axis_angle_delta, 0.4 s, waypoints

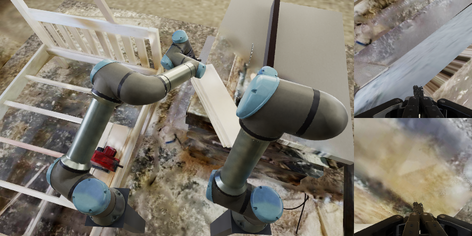R 493 -308 21, -4 18 -98, -93 -36 -3, 0. L 793 -78 24, 15 -33 -93, 58 -73 36, 0. Camera -153 -3 987, 53 2 -85, 4 -100 0

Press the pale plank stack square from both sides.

right position: 2.5 1.0 -0.1; rotation: -0.65 0.76 0.00 0.8
left position: 0.0 0.9 0.1; rotation: 0.21 0.16 0.96 5.0; gripper: 0.0
